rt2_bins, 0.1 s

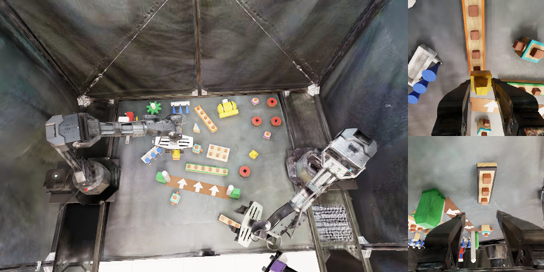R -193 -103 77, 25 42 -87, -86 51 0, 47. L 96 117 61, -1 0 -100, -8 -100 0, 31. Camera -276 10 1033, 42 -2 -91, -5 -100 0

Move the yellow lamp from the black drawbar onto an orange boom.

0 128 128 128 128 128 128 69 128 128 128 128 128 128 255
